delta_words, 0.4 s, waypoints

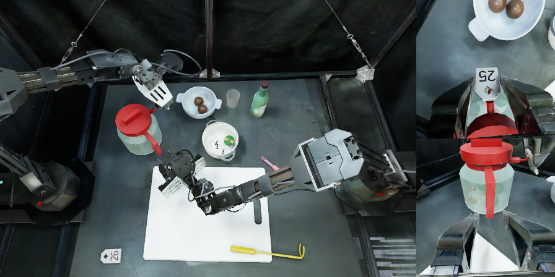R -137 736 298, -66 21 72, 74 0 68, 34. L -156 702 472, 17 97 15, 67 0 -75, 36. Camera 811, -1 90 44, 100 1 0

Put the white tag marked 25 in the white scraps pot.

R right 1 near 1 tipaway 0 L right 20 up 15 away 10 tipaway 1 tipright 1 close 36
